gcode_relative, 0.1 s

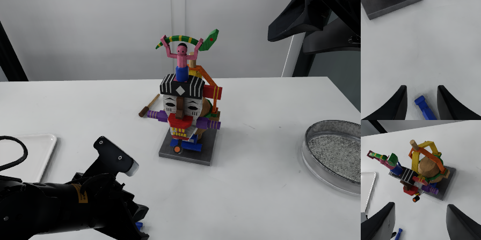R 295 -164 352, 62 42 -66, 18 -90 -40, 50. L 232 64 76, 46 -43 -78, -67 -74 2, 31. Camera -2 -21 470, 76 1 -65, 0 -100 -1

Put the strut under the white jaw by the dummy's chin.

T2 G91 G1 X-2.3 Y1.6 Z-2.0 A0.5 B3.4 C2.2 S30.5
